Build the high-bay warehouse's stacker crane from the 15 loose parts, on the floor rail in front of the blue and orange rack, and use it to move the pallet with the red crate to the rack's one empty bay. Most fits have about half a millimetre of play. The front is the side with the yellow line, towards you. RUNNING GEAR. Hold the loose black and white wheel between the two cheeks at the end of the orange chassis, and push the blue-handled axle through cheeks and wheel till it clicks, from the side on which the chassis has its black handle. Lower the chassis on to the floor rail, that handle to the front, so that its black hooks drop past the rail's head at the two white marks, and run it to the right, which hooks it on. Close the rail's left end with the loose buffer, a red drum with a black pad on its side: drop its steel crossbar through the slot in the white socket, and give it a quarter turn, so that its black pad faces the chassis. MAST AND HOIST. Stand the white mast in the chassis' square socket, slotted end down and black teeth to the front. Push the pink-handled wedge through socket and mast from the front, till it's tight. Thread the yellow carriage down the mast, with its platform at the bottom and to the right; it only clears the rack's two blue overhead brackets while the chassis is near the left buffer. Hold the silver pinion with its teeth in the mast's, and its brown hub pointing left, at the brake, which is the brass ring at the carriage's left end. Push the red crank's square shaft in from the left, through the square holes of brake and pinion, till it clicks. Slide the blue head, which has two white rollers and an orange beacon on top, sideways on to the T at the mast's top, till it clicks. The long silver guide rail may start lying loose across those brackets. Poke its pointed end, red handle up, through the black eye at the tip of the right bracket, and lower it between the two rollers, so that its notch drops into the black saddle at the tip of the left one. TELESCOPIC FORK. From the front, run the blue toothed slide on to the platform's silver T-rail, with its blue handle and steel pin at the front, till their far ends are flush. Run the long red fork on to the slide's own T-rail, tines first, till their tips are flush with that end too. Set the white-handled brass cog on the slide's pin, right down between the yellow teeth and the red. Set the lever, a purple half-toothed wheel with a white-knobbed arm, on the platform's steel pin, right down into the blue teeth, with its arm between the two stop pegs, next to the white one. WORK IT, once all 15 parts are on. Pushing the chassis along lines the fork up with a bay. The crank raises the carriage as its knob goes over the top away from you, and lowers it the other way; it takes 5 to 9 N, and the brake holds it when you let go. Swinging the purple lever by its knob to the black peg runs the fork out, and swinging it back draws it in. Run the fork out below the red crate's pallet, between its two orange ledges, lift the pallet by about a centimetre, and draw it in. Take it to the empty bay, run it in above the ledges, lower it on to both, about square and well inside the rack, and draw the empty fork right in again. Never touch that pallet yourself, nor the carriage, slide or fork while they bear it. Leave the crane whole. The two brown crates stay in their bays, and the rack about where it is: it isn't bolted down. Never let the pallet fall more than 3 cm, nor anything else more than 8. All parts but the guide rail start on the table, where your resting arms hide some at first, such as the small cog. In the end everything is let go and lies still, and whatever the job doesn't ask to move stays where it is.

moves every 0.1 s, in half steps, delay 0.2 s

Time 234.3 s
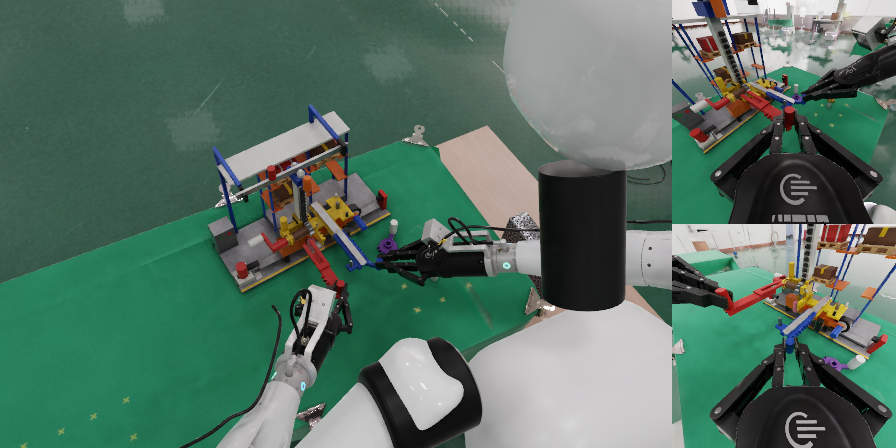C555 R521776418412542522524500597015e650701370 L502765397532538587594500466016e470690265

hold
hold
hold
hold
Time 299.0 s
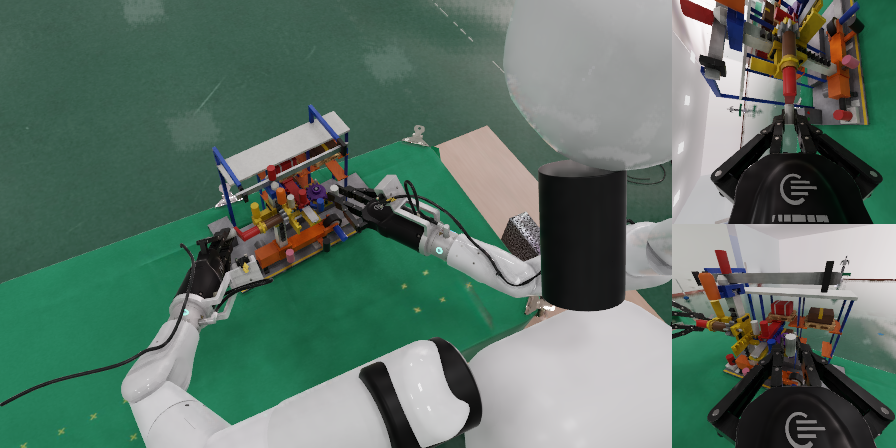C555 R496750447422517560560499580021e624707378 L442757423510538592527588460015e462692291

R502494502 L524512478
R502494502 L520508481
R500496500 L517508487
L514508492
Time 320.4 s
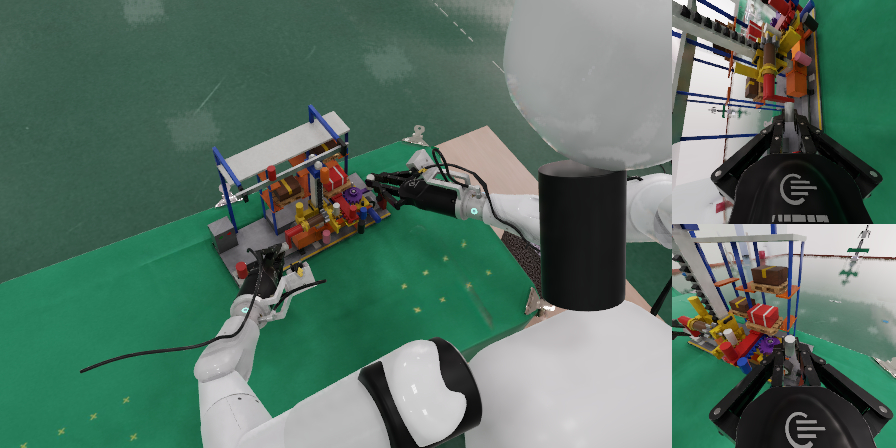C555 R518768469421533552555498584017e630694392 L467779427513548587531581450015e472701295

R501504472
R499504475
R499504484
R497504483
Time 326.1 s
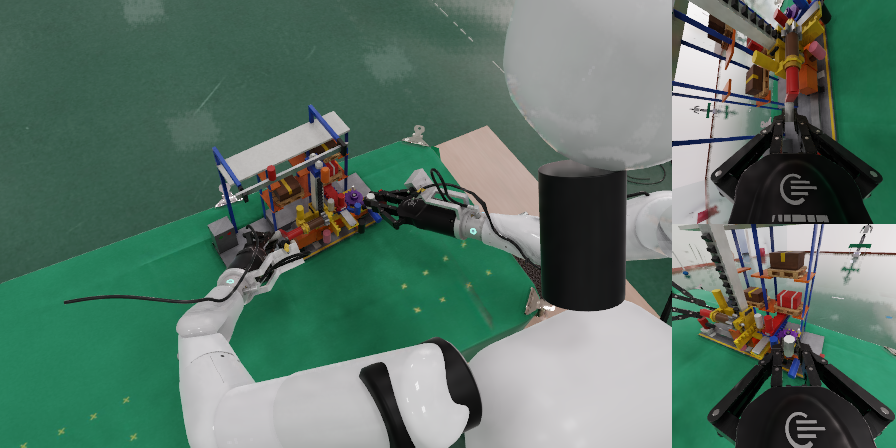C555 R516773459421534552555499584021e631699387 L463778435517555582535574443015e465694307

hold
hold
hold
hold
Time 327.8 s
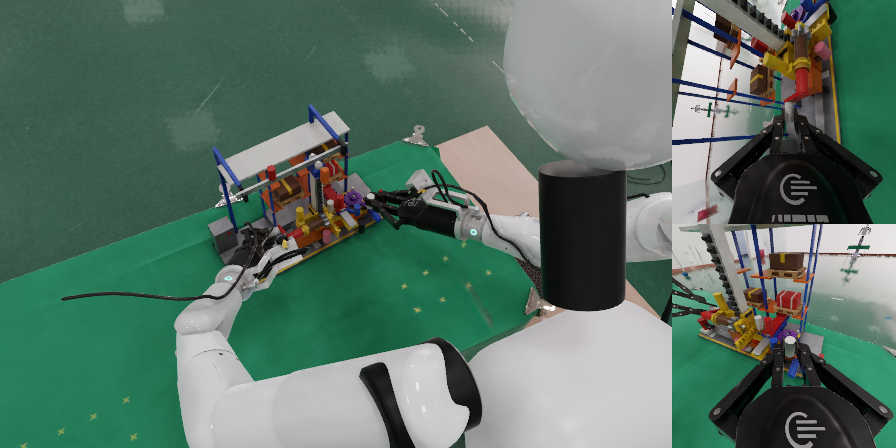C555 R517773459422533552555499583018e631699387 L462776436517554582535575444015e464694307

R507500520
R506498522500502500500
R504498523
R502500523500504500500
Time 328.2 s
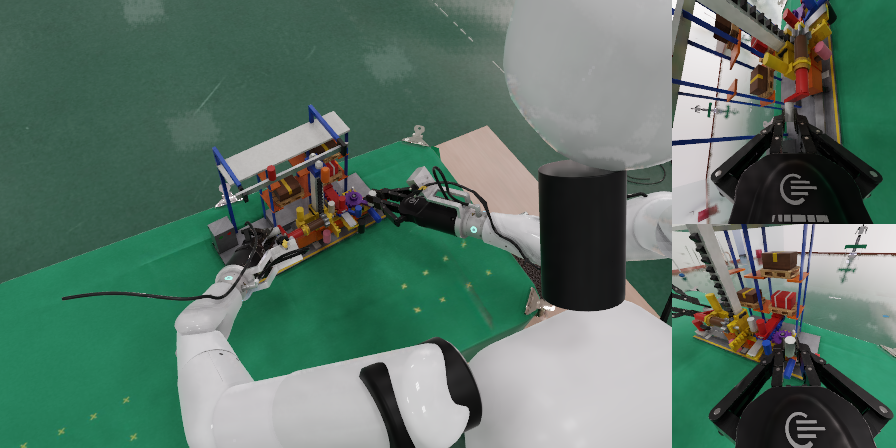C555 R518773462423533554557500582018e631699387 L462776436517554582535575443015e464694307

R497498526
R495498526
R491498525502502500500
R489498524
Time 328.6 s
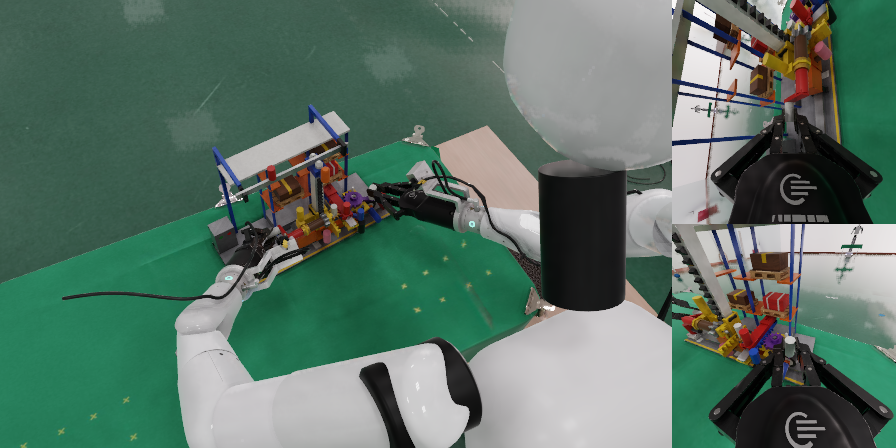C555 R518773467424534555559500581018e628699388 L462776436517554582535575443015e464694307

R486498522500504500500
R484498521
R483500517
R481498517500502500500
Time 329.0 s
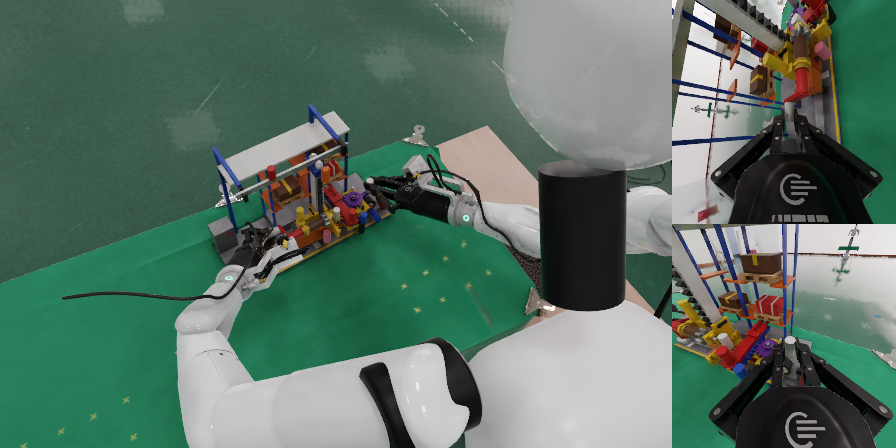C555 R516773472425533557560499580017e624698390 L462776436517554582535575443015e464694307

R479498512
R480500508500504500500
R487500506
R487500504
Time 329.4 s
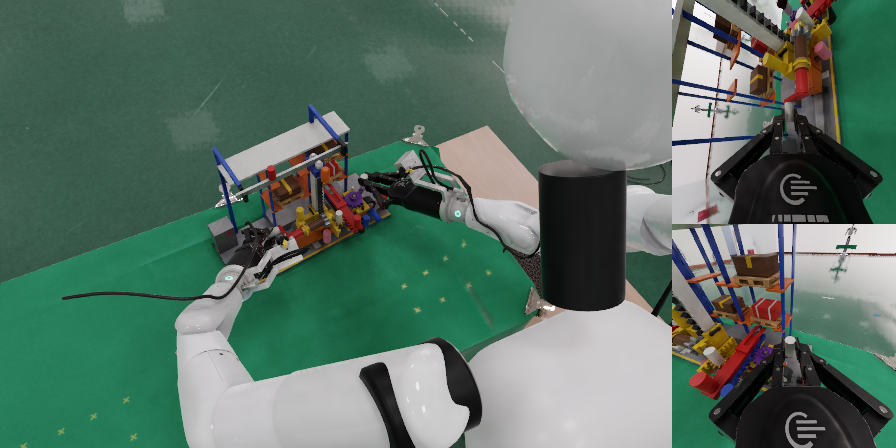C555 R513773475426533558561499579017e619699390 L462776436517554582535575443015e464694307

R487500504
R489500502
R489500502500502500500
R487500502
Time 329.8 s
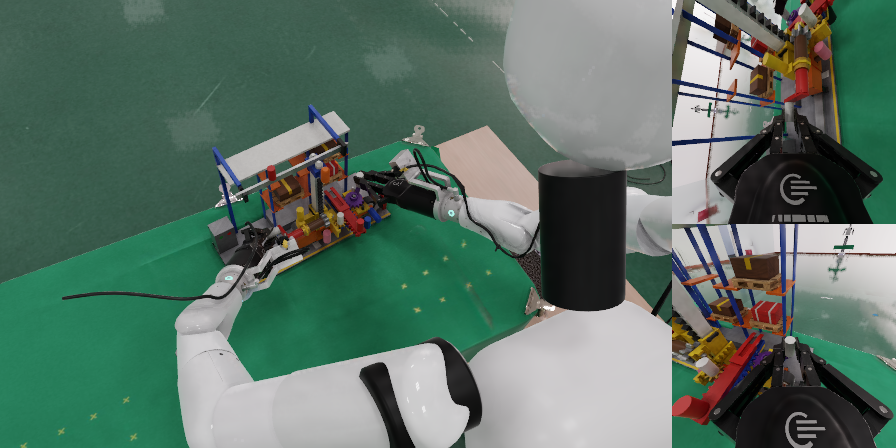C555 R511773476427533559562499578017e617699390 L462776436517555582535575443015e464694307

R492500500
hold
hold
hold
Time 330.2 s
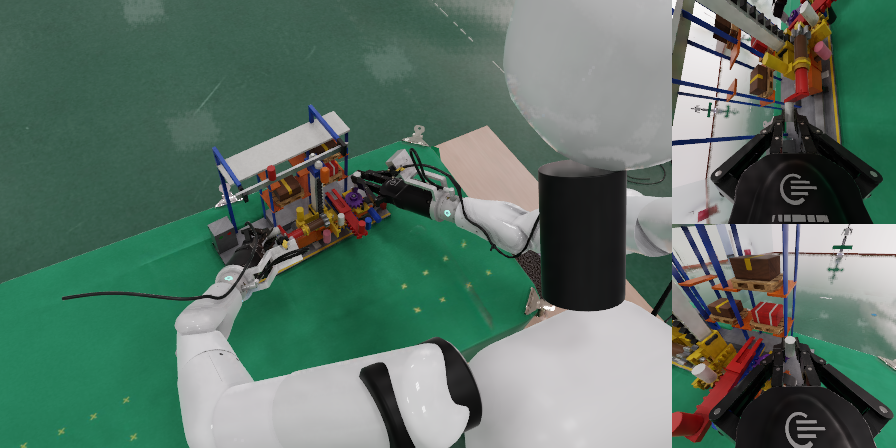C555 R510773476427534560563499577017e615700390 L462776436517555582535575443015e464694307

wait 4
R498500500500500500514 L500500498500500500516
R500500500500500500514 L498500498500500500516
R500500500500500500511 L498500500500500500514
R504502503 L496498501
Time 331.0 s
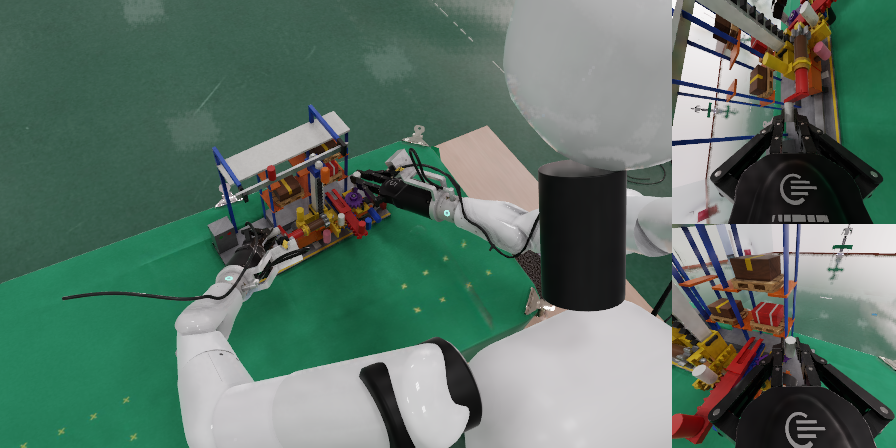C555 R509773476427533560563499578024e615700389 L462776435517555582535575443021e464694307

R523492486 L494486489
R542484469 L491476472
R562482463 L484474456
R572484465 L483474452
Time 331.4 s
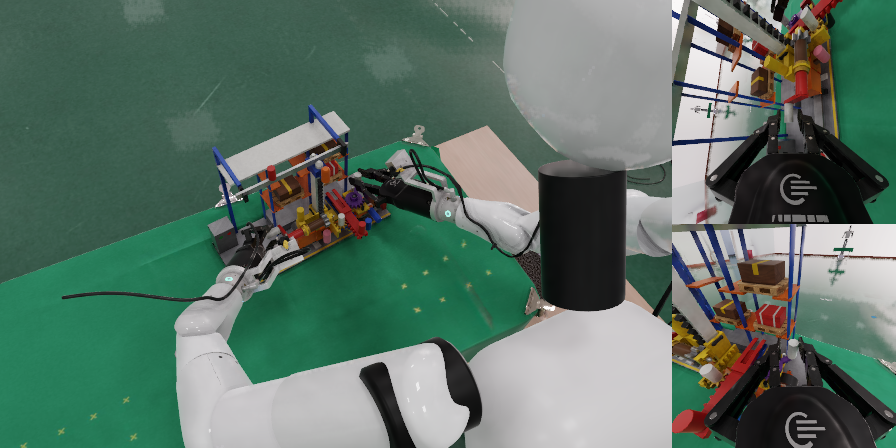C555 R510770474427533559562498578030e619700389 L463774434517554582536575444030e463693305

R560484473 L485476459
R560484475 L485476461
R554482473 L486472465
R551484477 L484474468
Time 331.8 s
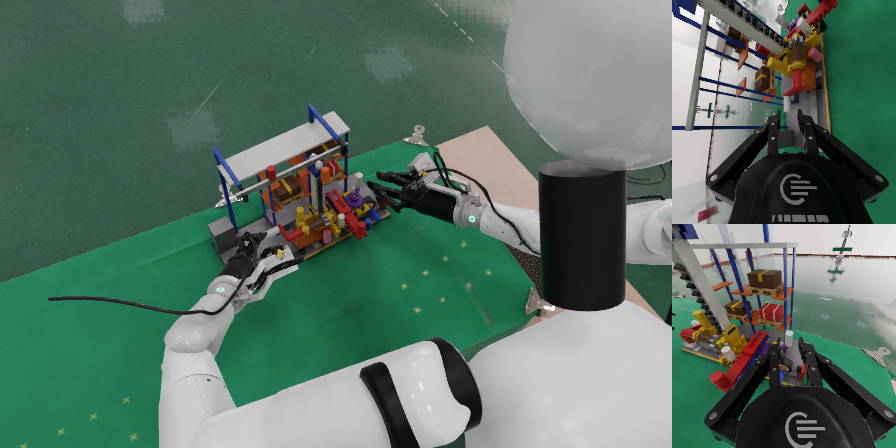C555 R521765467427533560563499578030e636699384 L461769426517555582535575443030e459689295

R540492483 L486480475
R522498492 L490484478
R510502500 L492484480
L491484482
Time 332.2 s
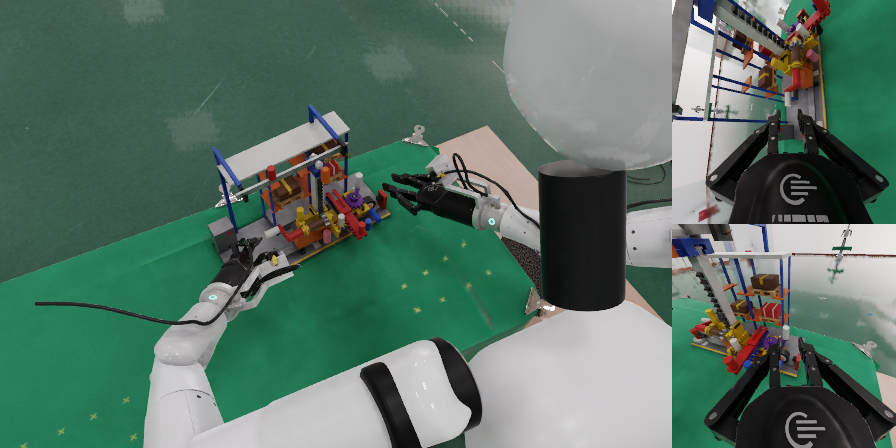C555 R528762463427533560563499578030e645697381 L459765420517555582535575443030e457685288

L490486486
L492488488
L494490489
L494490489
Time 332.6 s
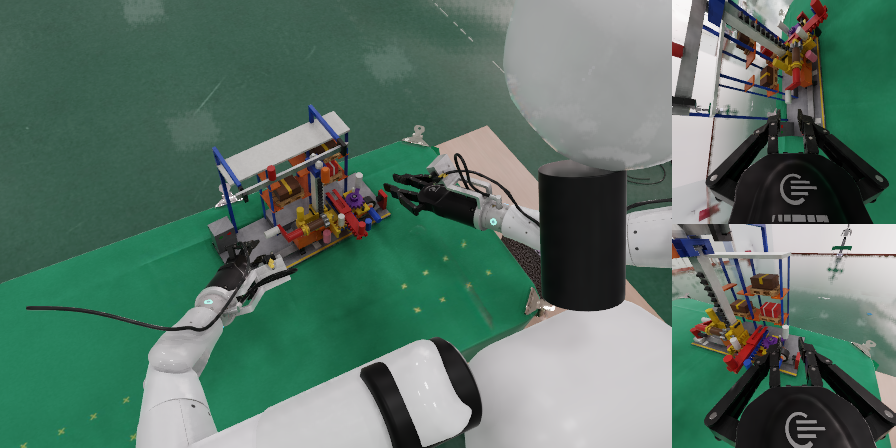C555 R529762463427533560563499578030e645697381 L458762417517555582535575443030e455683285

L492490488
L493492493
L496496497
hold
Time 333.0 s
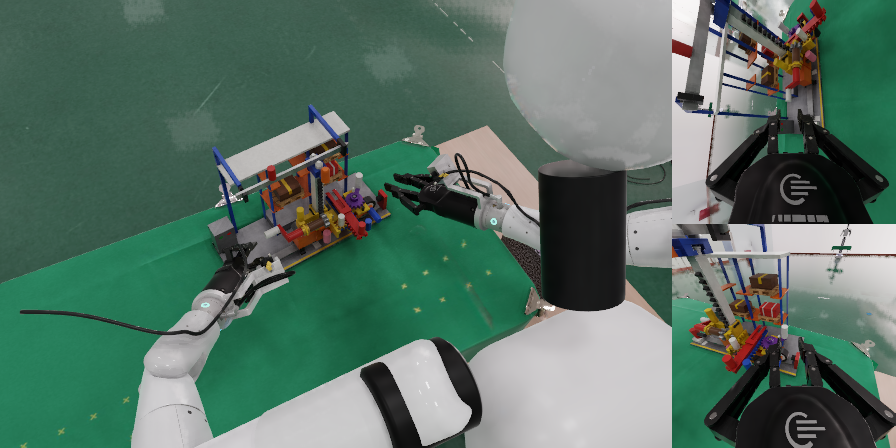C555 R529762463427533560563499578030e645697381 L457761414517555582535575443030e455681283

hold
hold
hold
hold
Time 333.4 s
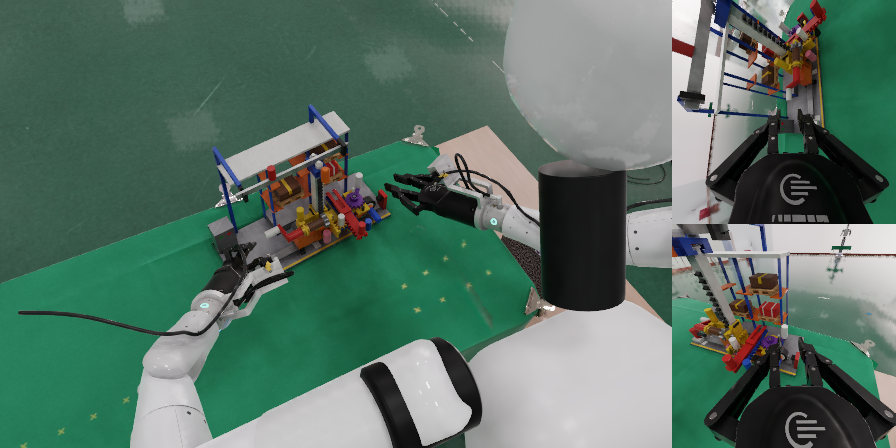C555 R529762463427533560563499577030e645697381 L457761414517555582535575443030e455681282

hold
hold
hold
hold
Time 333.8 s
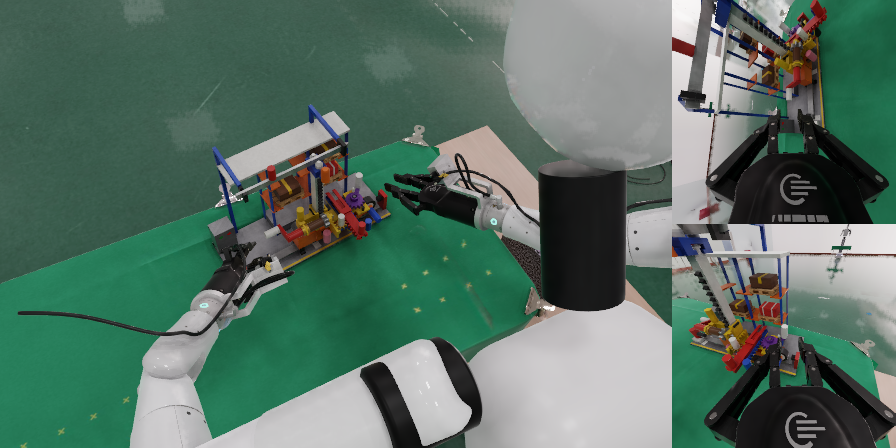C555 R529762463427533560563499577030e645697381 L457760414517555582535575443030e455681282

hold
hold
hold
hold
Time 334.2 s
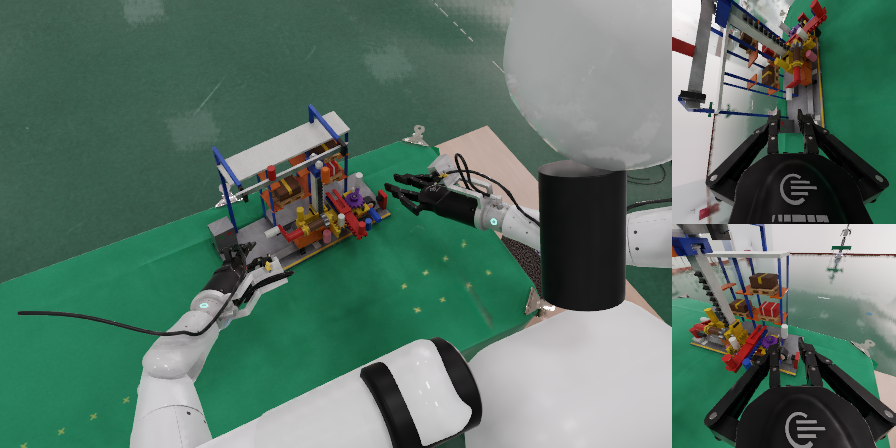C555 R529762463427533560563499577030e645697381 L457760414517555582535575443030e455681282

done
